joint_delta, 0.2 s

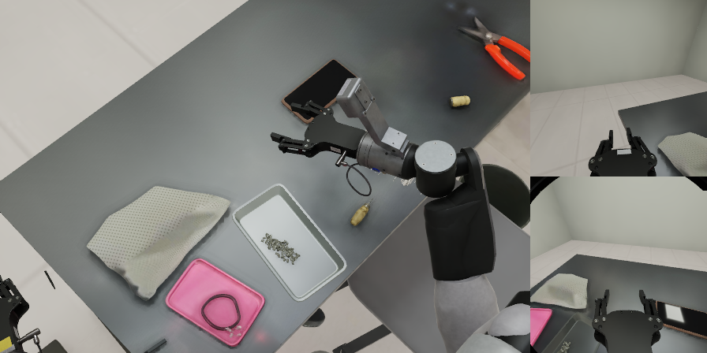R joints -5 10 35 -126 -1 48 51, 460 -318 155, 92 27 -28, 27 -96 -4, 62. L joints -11 10 0 -118 -9 55 -10, 563 204 170, 93 -20 -30, -21 -98 0, 28. Camera 127 62 965, 32 -31 -90, -70 -72 0

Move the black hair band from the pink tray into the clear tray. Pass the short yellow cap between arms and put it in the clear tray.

R482495536491499515496499 L488533519478487554463494
